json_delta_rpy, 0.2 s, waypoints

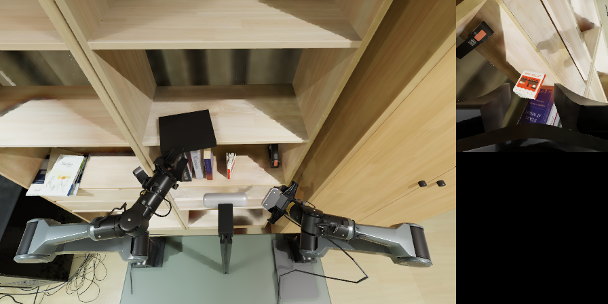R 156 -185 158, 65 29 -71, -71 58 -41, 55. L 201 128 374, 88 -46 6, 3 -6 -100, 62. Camera -155 0 917, 56 -2 -83, -3 -100 1

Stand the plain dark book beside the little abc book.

{"right": {"position": {"x": 0.9, "y": -0.9, "z": 0.6}, "rotation": {"roll": -0.3, "pitch": -0.5, "yaw": 0.1}, "grip": 0.66}, "left": {"position": {"x": -4.1, "y": -14.4, "z": -18.1}, "rotation": {"roll": 4.1, "pitch": 2.0, "yaw": -0.4}, "grip": 0.73}}
